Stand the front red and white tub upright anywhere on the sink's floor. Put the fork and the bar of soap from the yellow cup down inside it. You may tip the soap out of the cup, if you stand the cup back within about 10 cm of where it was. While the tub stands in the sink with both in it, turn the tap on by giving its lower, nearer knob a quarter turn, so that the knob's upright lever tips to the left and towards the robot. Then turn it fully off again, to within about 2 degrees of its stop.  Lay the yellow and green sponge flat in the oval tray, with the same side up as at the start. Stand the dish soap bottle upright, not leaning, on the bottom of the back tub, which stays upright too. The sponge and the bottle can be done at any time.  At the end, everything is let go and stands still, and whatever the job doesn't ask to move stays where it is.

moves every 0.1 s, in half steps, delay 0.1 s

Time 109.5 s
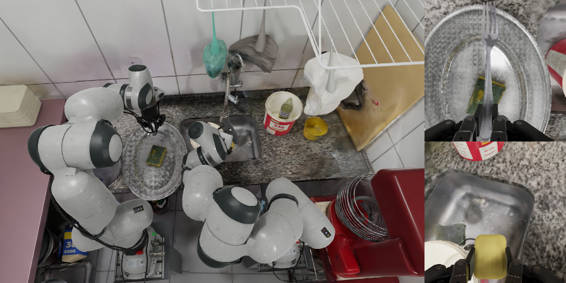C561 R509779400539588528538512408041e501663281 L422765413501598481599501511017e409636324

R417504540491522505490
R440504536491518505490
R441506544489520507490e465528561
R436510550489520509490e466530571
R426516556487522511490
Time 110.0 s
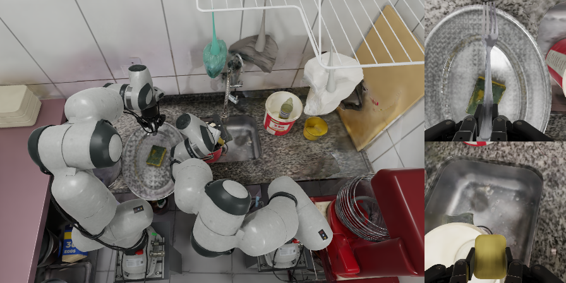C561 R498781406538590521530510405041e497667288 L422765413501598481599501511017e409636324

R421522564487522513490
R438516552489520509490
R444526552489518509490
R446538553489518509490
R446544551489518511490
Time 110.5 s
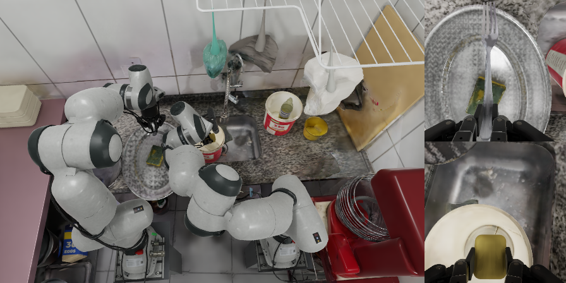C561 R488787415534593513521506402041e492673301 L422765413501598481599501511017e409636324

R467558545491514507490
R486568537493512505490
R497566526496508504490
R504568523498506502490
R503568524e483552526
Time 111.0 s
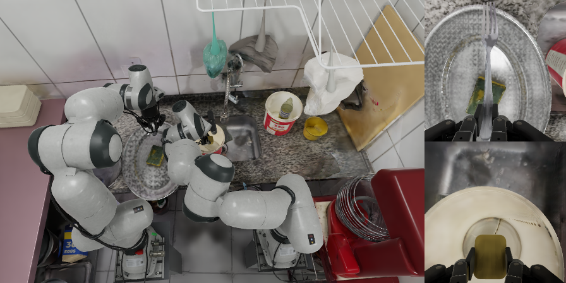C561 R487802418532594506514502401041e489681311 L422765413501598481599501511017e409636324

R501560524e486548523
R501550526
R499542526
R495536528
R493534525501498506490
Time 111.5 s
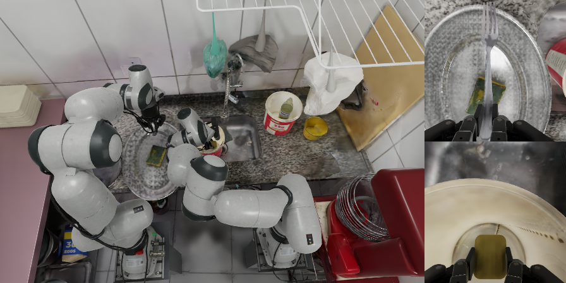C561 R492815418534594506513502401041e486689314 L422765413501598481599501511017e409636324

R491534525501498506490
R491532525501498506490
R489528525501498506490
R487522525501498506490
R483510524501498506490
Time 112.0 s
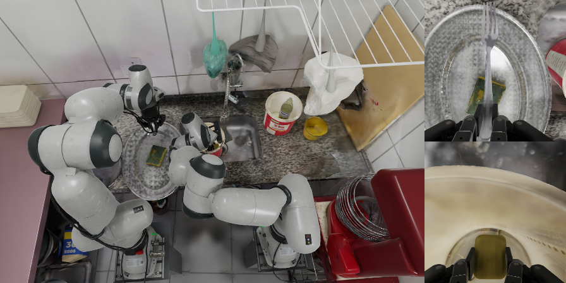C561 R495824419534594506513502401041e486694317 L422765413501598481599501511017e409636324

R479506524501498506490
R477502524501498506490
R477502524501498508490
R477504524501498508490
R480504522501498506490
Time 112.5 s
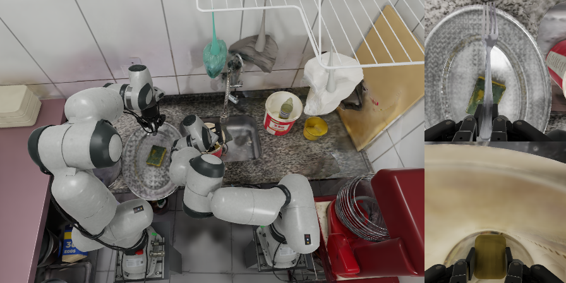C561 R496827419534594507513502401041e485697318 L422765413501598481599501511017e409636324

R480500522501498506490
R476494522501498506490
R474490521501500506490
R471486523501500508490
R472486521501500508490
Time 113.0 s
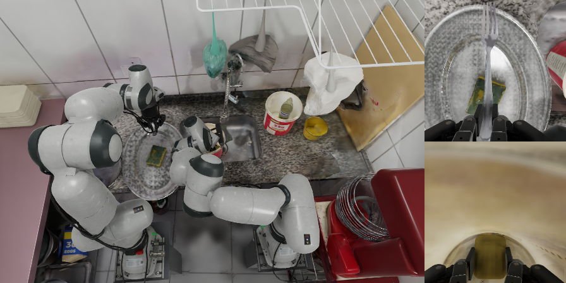C561 R497829419534594507513502401041e485698319 L422765413501598481599501511017e409636324

R474486521501500506514
R476486520499498506511
R485488512500498504511
R493490505498500502506
R498492498
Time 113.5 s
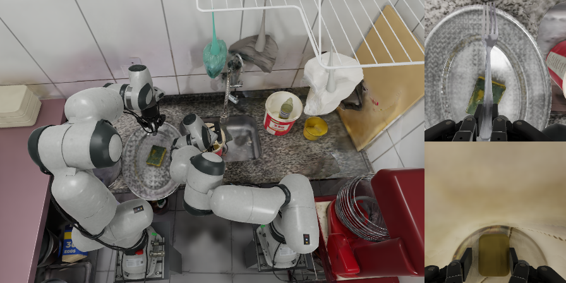C561 R494828423531595508514504401052e486698320 L422765413501598481599501511017e409636324

R501494494
R501496492
R501496490
R501496492
R501496492
